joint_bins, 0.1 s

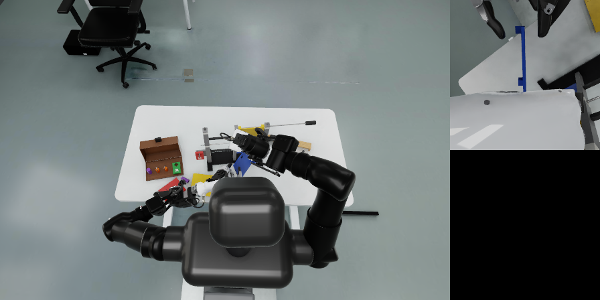R joints 146 -11 -35 90 -53 35 -1, 369 -38 307, -13 -31 -94, 53 78 -33, 3, tips -54 125 195, -56 168 188, -64 128 153, -84 130 144, -104 131 134. L joints -18 35 -42 -118 -131 24 24, 302 7 316, 79 -58 -19, -51 -80 32, 32, tips 39 124 192, 44 184 195, 56 130 159, 76 134 150, 96 137 141. Camera -93 30 1190, 47 2 -88, 3 -100 -1

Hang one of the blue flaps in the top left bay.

128 128 128 128 128 128 128 0 128 128 128 128 128 128 128 128 128 128 128 128 128 128 128 127 127 128 129 128 128 128 101 128 128 128 128 128 128 128 128 128 128 128 128 128 128 128
